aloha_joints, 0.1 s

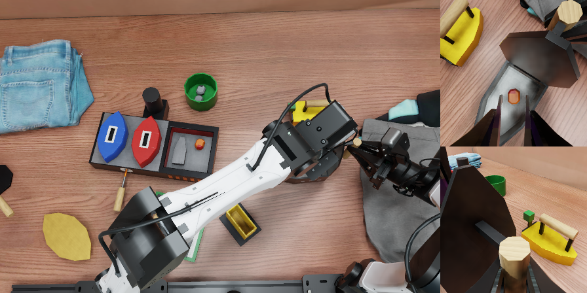R joints -37 91 38 -23 -77 -74, 295 -269 134, 64 73 -23, 75 -66 1, 17. L joints -56 116 101 -45 -2 -2, 281 -176 156, 30 -40 -87, -81 -58 -2, 27. Camera 25 31 893, 34 -1 -94, -3 -100 0
[-0.980, 2.030, 1.765, -0.792, -0.032, -0.033, 0.29, -0.651, 1.585, 0.668, -0.396, -1.339, -1.296, 0.18]

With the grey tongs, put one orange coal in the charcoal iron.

[-0.978, 1.875, 1.778, -0.815, -0.039, -0.034, 0.27, -0.651, 1.585, 0.668, -0.396, -1.339, -1.296, 0.00]
